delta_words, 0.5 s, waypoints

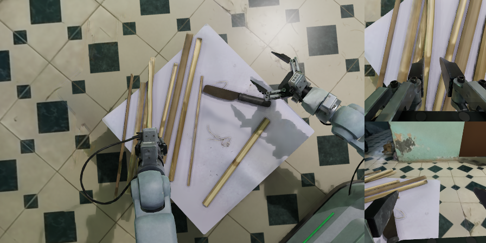R 231 1266 211, -77 28 58, 60 -1 80, 101. L -93 1350 17, -6 87 49, 100 3 7, 21. Camera 1407, 0 100 4, 100 0 0

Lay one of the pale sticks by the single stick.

L left 14 down 15 away 25 tipnear 9 cw 6 tipright 2 close 1
